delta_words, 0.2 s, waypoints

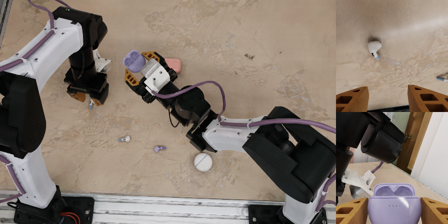R -70 636 334, -70 -5 71, 70 -23 67, 49. L -206 737 278, -6 94 -35, 96 -3 -26, 35. Camera 802, 1 95 31, 100 -1 0

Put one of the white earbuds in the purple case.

R up 7 near 2 tipaway 3 cw 1 close 7 L left 10 down 10 away 5 tipaway 1 cw 1 tipleft 2 open 1
